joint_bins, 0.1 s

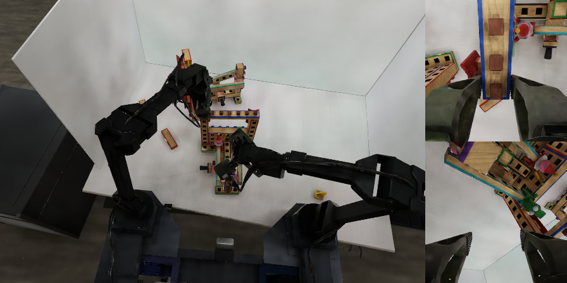R joints 68 -14 34 -33 71 -47, 203 -74 249, 49 -16 -86, 73 62 30, 61. L joints -26 11 4 -5 72 -118, 367 93 222, 1 -8 -100, -100 -5 0, 31. Camera -197 31 996, 50 3 -87, 7 -100 1

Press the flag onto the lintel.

120 129 129 134 128 131 231 128 128 128 128 128 128 0
